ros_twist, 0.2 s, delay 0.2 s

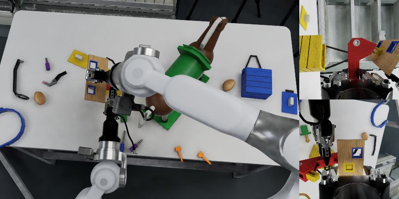R 552 131 262, 33 50 -80, -6 86 51, 64. L 565 92 185, 100 0 9, -9 -3 100, 26. Camera 184 -41 1081, 35 1 -94, 4 -100 0

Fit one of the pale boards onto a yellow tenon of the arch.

right_twist: {linear: {x: 0.005, y: 0.019, z: -0.030}, angular: {x: 0.00, y: 0.00, z: 0.00}}
right_gripper: {position: 0.023}
left_twist: {linear: {x: 0.000, y: 0.000, z: 0.000}, angular: {x: 0.00, y: 0.00, z: 0.00}}
left_gripper: {position: 0.000}
